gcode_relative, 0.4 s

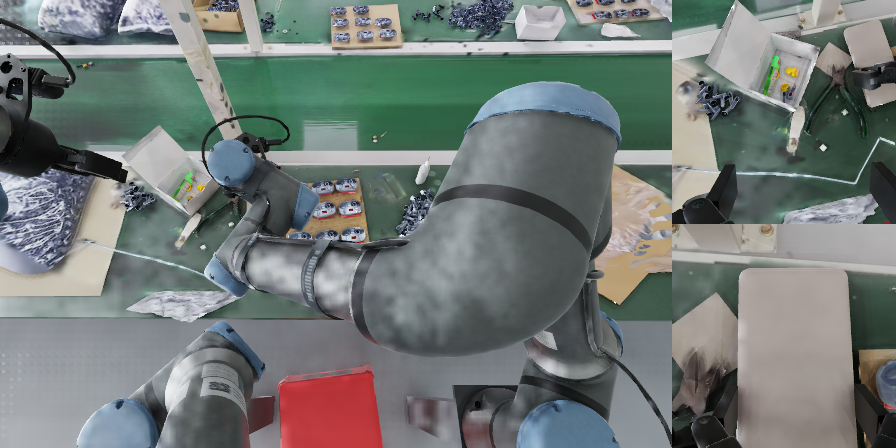R 517 198 27, 37 6 -93, 10 -99 -2, 78. L 390 397 303, 34 -6 -94, -18 -98 0, 87. Camera 72 2 759, 44 1 -90, 0 -100 -1

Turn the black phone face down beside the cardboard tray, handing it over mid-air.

T1 G91 G1 X0.4 Y0.3 Z-8.8 A-0.1 B-0.1 C0.0 S87.6
T2 G91 G1 X0.2 Y-0.1 Z0.0 A-0.1 B0.1 C0.0 S87.6
